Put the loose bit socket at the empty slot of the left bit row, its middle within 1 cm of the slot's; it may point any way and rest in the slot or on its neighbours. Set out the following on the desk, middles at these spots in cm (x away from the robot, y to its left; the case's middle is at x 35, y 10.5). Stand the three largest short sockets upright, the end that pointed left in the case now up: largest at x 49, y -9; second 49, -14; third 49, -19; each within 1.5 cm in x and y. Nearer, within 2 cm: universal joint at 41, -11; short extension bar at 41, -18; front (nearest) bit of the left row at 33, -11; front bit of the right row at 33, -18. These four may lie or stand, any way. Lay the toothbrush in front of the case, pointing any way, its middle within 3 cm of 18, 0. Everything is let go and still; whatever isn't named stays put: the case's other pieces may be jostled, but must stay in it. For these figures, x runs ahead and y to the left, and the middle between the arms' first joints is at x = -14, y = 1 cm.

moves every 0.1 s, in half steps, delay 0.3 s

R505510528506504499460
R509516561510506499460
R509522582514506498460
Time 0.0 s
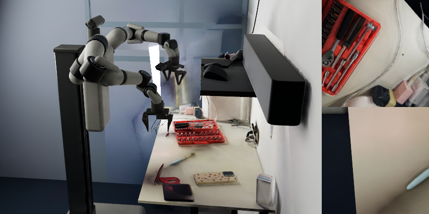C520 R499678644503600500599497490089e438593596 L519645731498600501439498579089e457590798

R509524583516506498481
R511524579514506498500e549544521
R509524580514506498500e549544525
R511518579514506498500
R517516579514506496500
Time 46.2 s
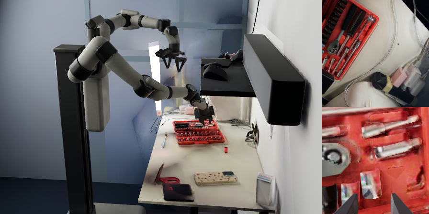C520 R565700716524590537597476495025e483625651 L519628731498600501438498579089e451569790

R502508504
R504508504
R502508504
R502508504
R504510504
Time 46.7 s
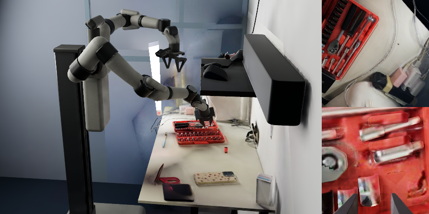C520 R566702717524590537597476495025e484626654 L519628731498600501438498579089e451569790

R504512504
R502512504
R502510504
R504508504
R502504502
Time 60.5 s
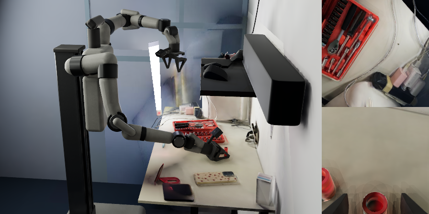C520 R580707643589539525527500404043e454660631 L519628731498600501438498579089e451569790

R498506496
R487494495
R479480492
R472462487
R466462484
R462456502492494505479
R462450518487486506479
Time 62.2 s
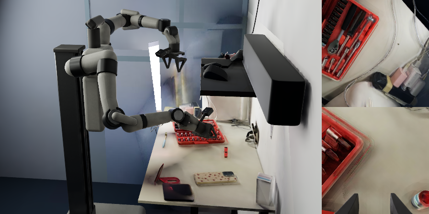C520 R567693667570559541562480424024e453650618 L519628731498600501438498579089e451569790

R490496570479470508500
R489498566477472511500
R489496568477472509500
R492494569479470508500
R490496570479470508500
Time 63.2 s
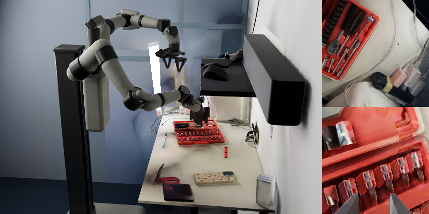C520 R560693702535584542593473475024e474633631 L519628731498600501438498579089e451569790

R494496537492486503500
R498504522496492500500
R499518508
R498526504496498502500
R497520510496496502500
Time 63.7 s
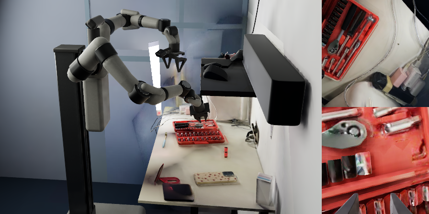C520 R559692710528588538596474489024e479628638 L519628731498600501438498579089e451569790

R493516513
R495514509
R497516506498498502500
R496518504
R494516505498496502500
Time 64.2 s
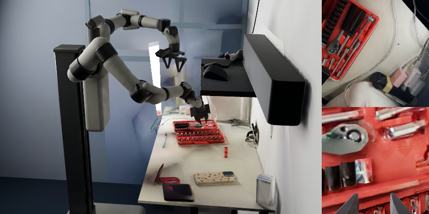C520 R560695712527589536596474491024e480629641 L519628731498600501438498579089e451569790

R494510505
R494508501
R496506498
R496506498
R496506498
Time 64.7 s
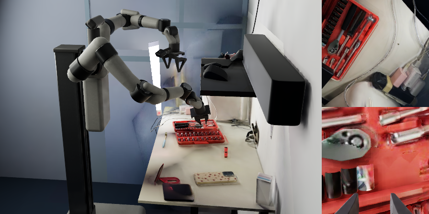C520 R560697713526589536597475493024e480629643 L519628731498600501438498579089e451569790

R496506498
R498506498
R498504498
hold
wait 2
R500506504
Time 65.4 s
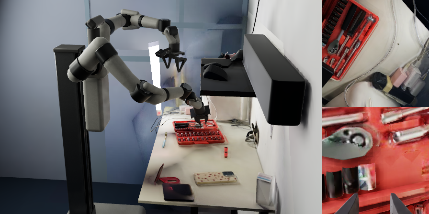C520 R559698713526590536597475493024e480629643 L519628731498600501438498579089e451569790

R503510506
R503510508
R503506506
R503506506500498500500
R505508506
R505508508500498500500
R503506508
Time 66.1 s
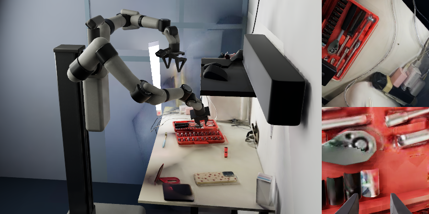C520 R559700714525590536597476494024e480630645 L519628731498600501438498579089e451569790

R505504508
R507506505
R505506506
R503508506
R504510504
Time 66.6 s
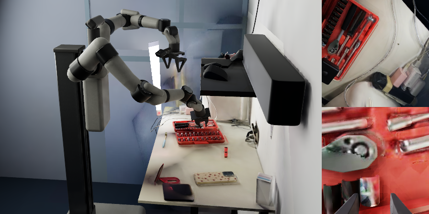C520 R560702715524590535597476495024e481630647 L519628731498600501438498579089e451569790

R504510504
R504512504
R504512504
R504508504
R506502503
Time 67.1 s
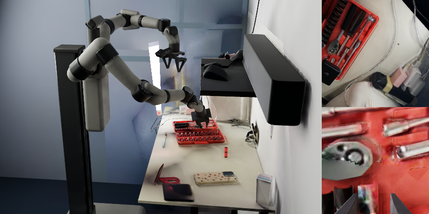C520 R561704716524590536597476495024e481630649 L519628731498600501438498579089e451569790

R504498504
R504498502
R504498502
R504498502
R504498500
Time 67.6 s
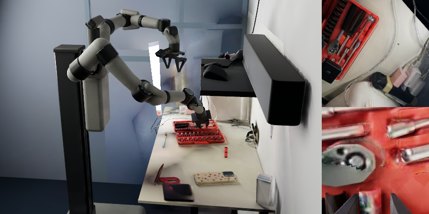C520 R561706717524590536597476495024e481631651 L519628731498600501438498579089e451569790

R504498500
R504498500
R504498500
R504498500
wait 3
R502500500
R502502500500500500475
R500502502500498500475
R500500502500498500485
R498500500500500500485
R498500500500500500485
R500488500
R502478500
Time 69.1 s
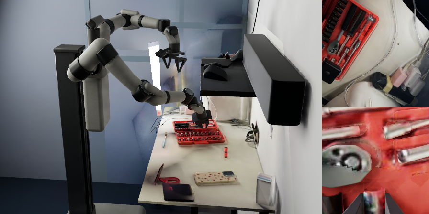C520 R562706717524590536597476496016e481631651 L519628731498600501438498579089e451569790

R499448490
R494422479500502502490
R492444449499504506490
R488482425499506508490
R482504411499510510490
R484510405497512512490
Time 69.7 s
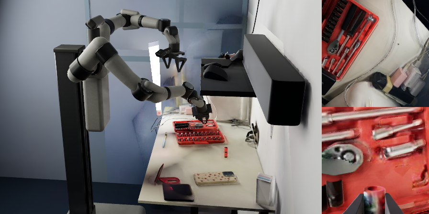C520 R562695716525589538597475495016e481628645 L519628731498600501438498579089e451569790

R481504420499508512490
R482500426501508510490
R488500449501506506490
R488502447501506508490
R483500441501506510490
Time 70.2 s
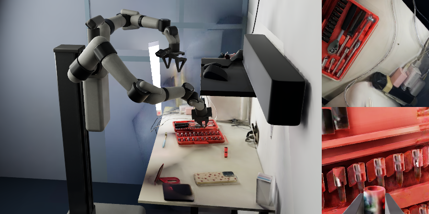C520 R558694697521591536598483488016e478625632 L519628731498600501438498579089e451569790

R482500424501508510490
R488502443501506508490
R488500449501504506490
R482500448503504508490
R480502426501508510490
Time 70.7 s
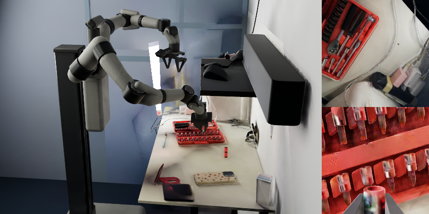C520 R556695681518592535597488481016e473623623 L519628731498600501438498579089e451569790

R487504441499506508490
R485502451501504508490
R482502450503504510490
R482504424501508510490
R486504443501506508490
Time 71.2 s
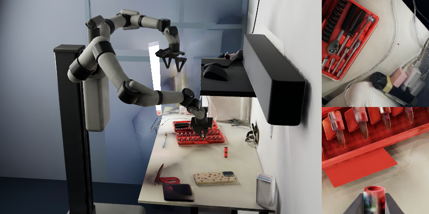C520 R554695667515593534597493476016e469621616 L519628731498600501438498579089e451569790

R486524465501504506490
R490538479
R487544473
R491536475500502504490
R498522482
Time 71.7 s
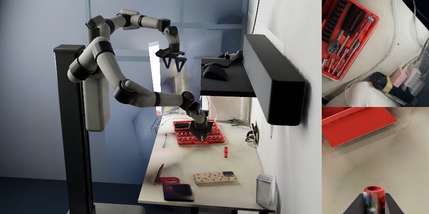C520 R551697656512593535596498473016e466620612 L519628731498600501438498579089e451569790

R500514486
R498514498
R498514502
R498514502
R498512500
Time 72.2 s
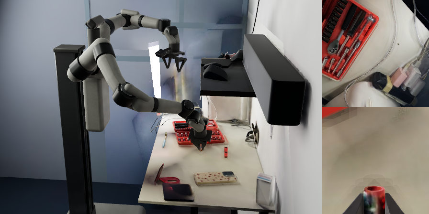C520 R550704651511593535596499471016e465623612 L519628731498600501438498579089e451569790

R500510500
R500504500
R500500502
R502498502500502500517
R502498502500500500517
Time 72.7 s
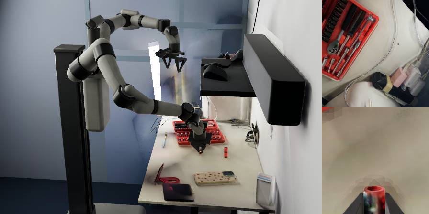C520 R549708651510593536596500472016e465624613 L519628731498600501438498579089e451569790

R502498504500500500514
hold
hold
hold
hold
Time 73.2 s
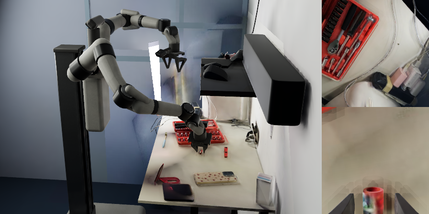C520 R550708652511593536596500472031e466624613 L519628731498600501438498579089e451569790

R498500498486500504500
R496504496471500509500
R498498504465498510500
R503492510467498510500
R501494506467498510500
R500496502465500512500
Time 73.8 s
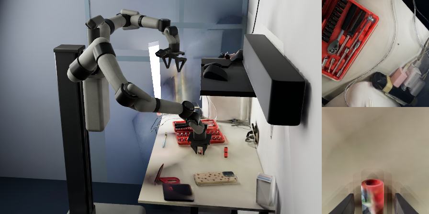C520 R549709650507597522596500471031e468623616 L519628731498600501438498579089e451569790

R498496504465500512500
R501494508465498510500
R501494510467498510500
R501496508467498512500
R499496508481498508500
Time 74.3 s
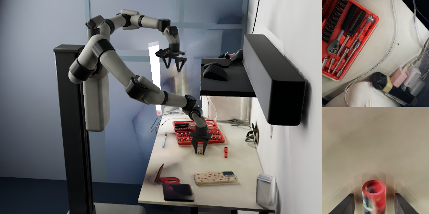C520 R548709649497599490596500471031e477619629 L519628731498600501438498579089e451569790

R499498510
hold
hold
R496500498
R496500498
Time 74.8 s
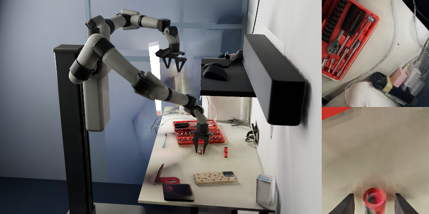C520 R549709650492596472596500472031e482618640 L519628731498600501438498579089e451569790

hold
hold
hold
R500500498500500500469
R500500498500500500469
R500500498500502500484
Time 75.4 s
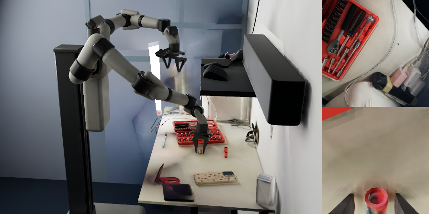C520 R548709650492596472596500472031e482618640 L519628731498600501438498579089e451569790

R498500498500502500486
R498500500500500500486
R498502500500500500486
R500486498
R500468498
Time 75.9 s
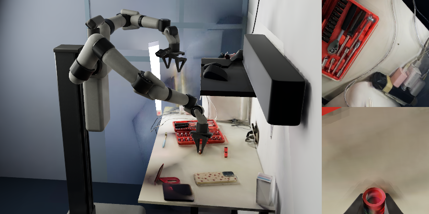C520 R548709650492596472596500471015e482618640 L519628731498600501438498579089e451569790

R511460493509508489490
R523462485516516478490
R525480473517522474490
R521496472519524474490
R516510478521522476490
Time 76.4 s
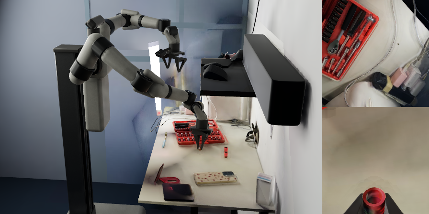C520 R549703651495597476595497468015e481616636 L519628731498600501438498579089e451569790

R516510478519522476490
R518508478519522474490
R516508480519522474490
R514510480519522476490
R514512478519522476490
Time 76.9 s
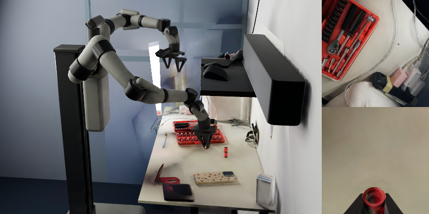C520 R557700646516598493584483448015e475622625 L519628731498600501438498579089e451569790

R516510480519522476490
R516510484519522476490
R519508486519522474490
R519506486519520474490
R517508486521520474490
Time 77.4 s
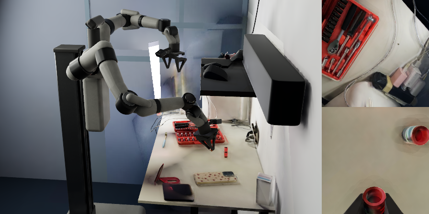C520 R562700641538592504566476429015e466635618 L519628731498600501438498579089e451569790

R519506486521522474490
R519506488521522474490
R522504498521520474490
R522500496521522474490
R521500492521522472490
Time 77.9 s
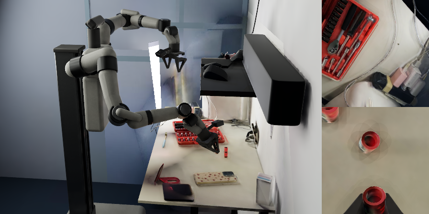C520 R568700636560579509545476414015e457648619 L519628731498600501438498579089e451569790

R521498492523522471490
R521502492523522473490
R521502490521524474490
R521506486521524474490
R515520486520520478490
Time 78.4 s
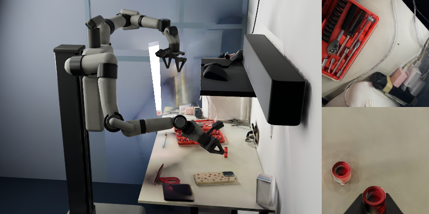C520 R574699633579560510524485404015e451659627 L519628731498600501438498579089e451569790

R511528489516518484490
R509526491513514489490
R508514495509510491490
R503510494504506496490
R500512496
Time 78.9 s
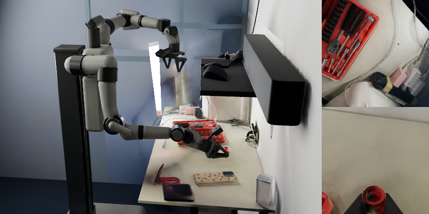C520 R578702630591542504506497400015e450664636 L519628731498600501438498579089e451569790

R497514494
R499512494
R499512494
R499514494
R500508496
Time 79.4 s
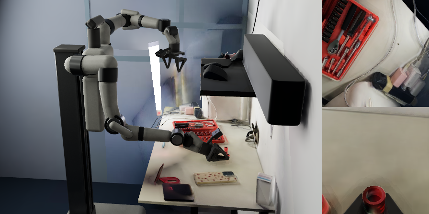C520 R579705630592540503504500400015e451665638 L519628731498600501438498579089e451569790

R500504496
hold
hold
hold
hold
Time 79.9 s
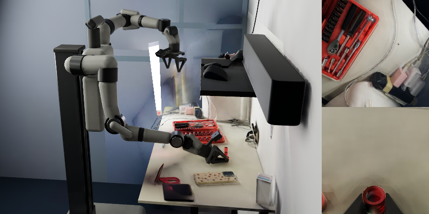C520 R579707630592540503503500400015e451665638 L519628731498600501438498579089e451569790

hold
R500502498
R500504500
R500504500500500500532
R500504500500500500532
R500502498500500500525
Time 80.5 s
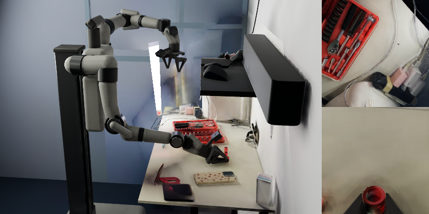C520 R579707630592540503503500400015e451665639 L519628731498600501438498579089e451569790

R500500500500500500506
hold
hold
hold
R490486501
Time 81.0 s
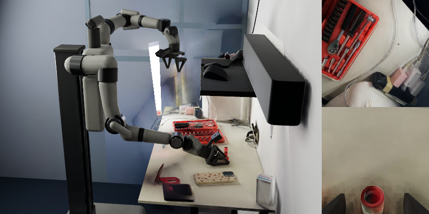C520 R579708630592540502503500400045e451665638 L519628731498600501438498579089e451569790

R480474500
R471456495
R463454494
R457452513493492507468
R455452527487484511468
R456474539484476516481
R460496543480472518500
